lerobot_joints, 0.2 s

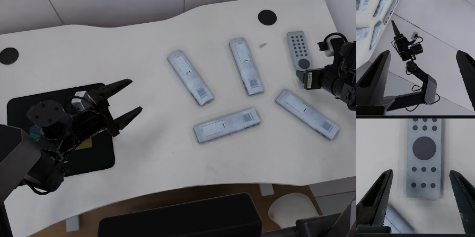R joints -16 117 -46 -28 10 -9, 422 -420 55, 65 -2 -76, -4 -100 -1, 66. L joints -22 124 -32 -85 -38 -109, 376 63 159, 47 -87 -15, 49 12 86, 75. Camera 102 -1 778, 32 -5 -95, -15 -99 0
{"right_j1.pos": -16.0, "right_j2.pos": 116.8, "right_j3.pos": -45.6, "right_j4.pos": -28.0, "right_j5.pos": 10.0, "right_j6.pos": -9.4, "right_grip.pos": 71, "left_j1.pos": -22.4, "left_j2.pos": 123.7, "left_j3.pos": -32.0, "left_j4.pos": -84.9, "left_j5.pos": -38.0, "left_j6.pos": -109.4, "left_grip.pos": 81}

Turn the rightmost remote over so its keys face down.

{"right_j1.pos": -16.1, "right_j2.pos": 118.6, "right_j3.pos": -44.1, "right_j4.pos": -31.6, "right_j5.pos": 9.9, "right_j6.pos": -9.4, "right_grip.pos": 72, "left_j1.pos": -22.4, "left_j2.pos": 123.7, "left_j3.pos": -32.0, "left_j4.pos": -84.9, "left_j5.pos": -38.0, "left_j6.pos": -109.4, "left_grip.pos": 82}
